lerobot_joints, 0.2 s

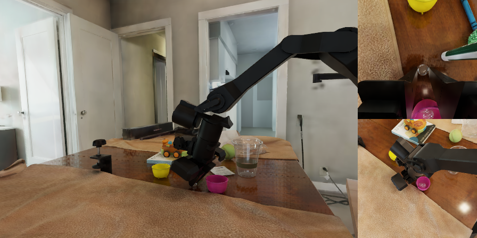R joints 12 126 89 -33 8 13, 485 76 15, 37 -7 -93, -5 -100 5, 18. Camera 189 541 239, 59 -80 -8, -80 -59 -3
{"j1.pos": 11.7, "j2.pos": 125.8, "j3.pos": 89.2, "j4.pos": -32.6, "j5.pos": 8.3, "j6.pos": 12.8, "grip.pos": 21}

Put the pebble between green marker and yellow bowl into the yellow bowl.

{"j1.pos": 11.8, "j2.pos": 125.8, "j3.pos": 89.3, "j4.pos": -32.6, "j5.pos": 8.2, "j6.pos": 12.7, "grip.pos": 5}
